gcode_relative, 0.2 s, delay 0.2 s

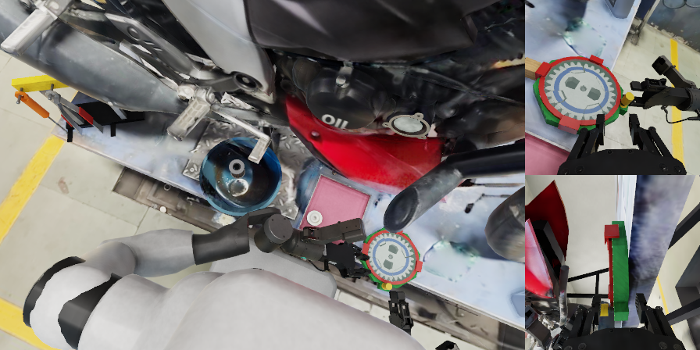R 196 -302 14, 91 41 0, 0 0 -100, 42. L 228 -181 92, 12 -90 -41, -90 -28 34, 29. Camera 106 39 904, 28 12 -95, 38 -92 0

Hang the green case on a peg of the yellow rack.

T1 G91 G1 X-0.1 Y0.4 Z-0.1 A0.0 B0.0 C0.0 S42.9
T2 G91 G1 X10.2 Y26.9 Z10.8 A-2.2 B7.9 C8.2 S34.2
